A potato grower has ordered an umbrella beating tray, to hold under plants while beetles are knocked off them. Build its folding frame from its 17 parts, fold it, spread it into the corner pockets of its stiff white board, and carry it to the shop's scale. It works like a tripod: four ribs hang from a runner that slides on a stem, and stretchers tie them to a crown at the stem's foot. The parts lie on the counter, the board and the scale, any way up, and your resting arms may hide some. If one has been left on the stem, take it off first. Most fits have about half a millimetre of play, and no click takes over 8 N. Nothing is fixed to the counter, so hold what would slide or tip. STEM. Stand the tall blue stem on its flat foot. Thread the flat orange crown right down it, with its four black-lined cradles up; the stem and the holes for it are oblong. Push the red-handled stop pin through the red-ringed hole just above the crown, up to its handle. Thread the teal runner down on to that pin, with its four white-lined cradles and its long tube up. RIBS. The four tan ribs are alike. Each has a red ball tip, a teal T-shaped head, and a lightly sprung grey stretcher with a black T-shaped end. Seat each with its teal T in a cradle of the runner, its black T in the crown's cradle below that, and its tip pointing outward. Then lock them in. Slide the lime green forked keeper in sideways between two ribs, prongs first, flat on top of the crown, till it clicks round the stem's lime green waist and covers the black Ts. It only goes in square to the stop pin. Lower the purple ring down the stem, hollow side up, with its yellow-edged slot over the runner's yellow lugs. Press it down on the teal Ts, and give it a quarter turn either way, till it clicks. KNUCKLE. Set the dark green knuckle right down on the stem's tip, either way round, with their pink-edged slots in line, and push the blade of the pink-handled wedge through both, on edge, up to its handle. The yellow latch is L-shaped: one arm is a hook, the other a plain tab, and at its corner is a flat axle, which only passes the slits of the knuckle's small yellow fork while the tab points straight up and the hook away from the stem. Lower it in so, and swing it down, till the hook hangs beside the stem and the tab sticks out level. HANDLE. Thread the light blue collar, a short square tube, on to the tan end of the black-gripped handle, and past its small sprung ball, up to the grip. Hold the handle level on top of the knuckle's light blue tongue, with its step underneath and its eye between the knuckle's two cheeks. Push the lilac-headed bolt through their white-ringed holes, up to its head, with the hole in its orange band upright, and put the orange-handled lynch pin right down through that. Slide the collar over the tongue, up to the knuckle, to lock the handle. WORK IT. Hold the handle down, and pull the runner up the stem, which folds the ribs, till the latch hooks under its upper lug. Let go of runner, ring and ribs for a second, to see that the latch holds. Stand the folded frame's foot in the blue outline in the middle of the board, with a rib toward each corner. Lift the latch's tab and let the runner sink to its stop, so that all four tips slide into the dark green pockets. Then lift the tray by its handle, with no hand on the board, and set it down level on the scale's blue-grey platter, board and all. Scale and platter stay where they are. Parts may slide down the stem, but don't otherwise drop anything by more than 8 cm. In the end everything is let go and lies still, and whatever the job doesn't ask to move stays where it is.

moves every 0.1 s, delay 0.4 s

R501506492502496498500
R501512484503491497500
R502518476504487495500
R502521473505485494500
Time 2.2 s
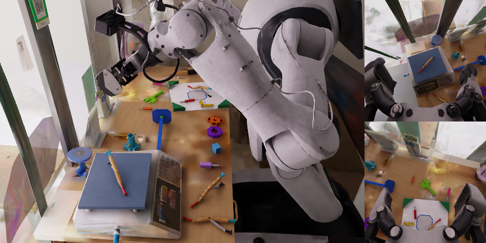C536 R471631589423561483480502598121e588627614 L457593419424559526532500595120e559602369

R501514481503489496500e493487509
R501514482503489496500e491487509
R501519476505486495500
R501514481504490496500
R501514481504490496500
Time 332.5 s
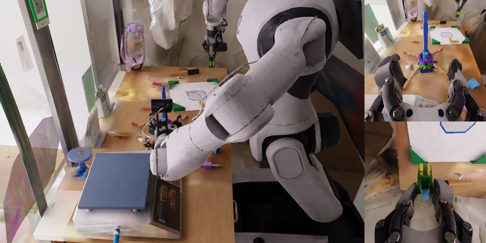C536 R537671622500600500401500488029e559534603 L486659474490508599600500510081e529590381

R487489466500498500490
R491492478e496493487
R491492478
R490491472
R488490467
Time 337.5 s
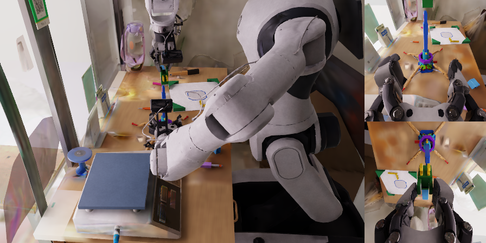C536 R484634509499600500402500481029e537530552 L486659474490508599600500510081e529590381

hold
hold
hold
R500501500
R501502499500499499490
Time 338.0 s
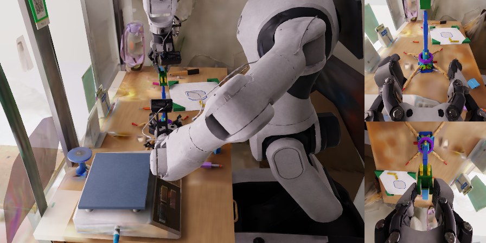C536 R482634508500600500402500480029e534532554 L486659474490508599600500510081e529590381

R502504499
R501505499e493506508
R501507499e492508510
R502508498
R502509499
R501510500
R501511500
R501510500e492509508
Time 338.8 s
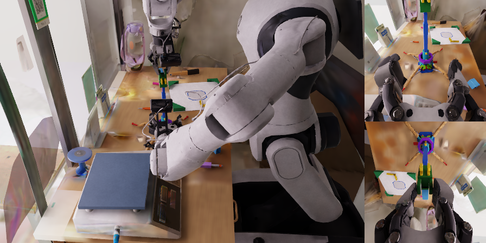C536 R482636508500600500402500479029e531534556 L486659474490508599600500510081e529590381

R501509501e492509509
R501505500
R501504500
R500505500
R500507500
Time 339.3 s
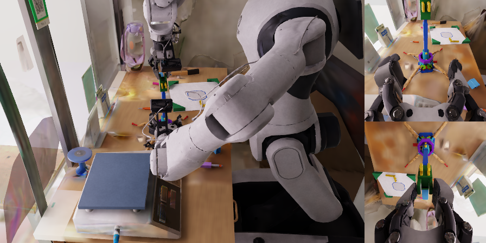C536 R483640508500600501402500479029e529537557 L486659474490508599600500510081e529590381

R501507500
R501505500e496505505
R501502500e497504505
R501502500
R501502500
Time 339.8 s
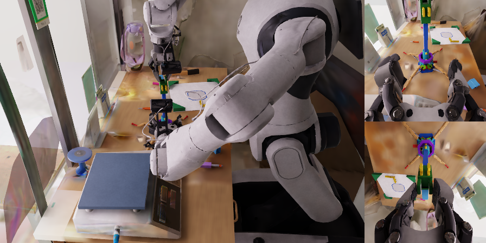C536 R483643508500600500402500479029e528539558 L486659474490508599600500510081e529590381

R501502500
R501502500
R501502500
R501502500
R501502500
R501502500
R501502500
R501502500
R501502500
R501502500500500500516
R501502500500500500516
R501502500500500500512
hold
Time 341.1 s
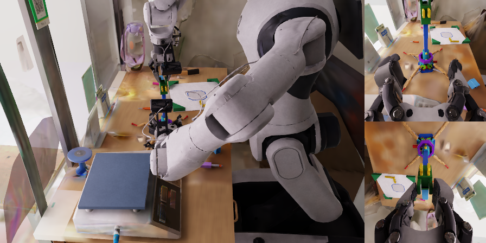C536 R483643507500600500402500479029e527540559 L486659474490508599600500510081e529590381

hold
hold
hold
R500492500
R500485500
